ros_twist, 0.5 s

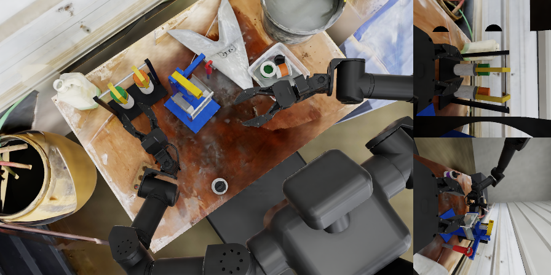R 334 -26 207, 23 94 -25, 97 -24 -2, 65. L 573 258 80, 98 6 -20, 6 -100 0, 57. Camera 226 175 1210, 10 -7 -99, -57 -82 0

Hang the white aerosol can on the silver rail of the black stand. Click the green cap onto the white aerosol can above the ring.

right_twist: {linear: {x: 0.000, y: 0.000, z: 0.000}, angular: {x: 0.00, y: 0.00, z: 0.00}}
right_gripper: {position: 0.065}
left_twist: {linear: {x: -0.023, y: -0.002, z: 0.004}, angular: {x: 0.00, y: 0.00, z: 0.00}}
left_gripper: {position: 0.058}
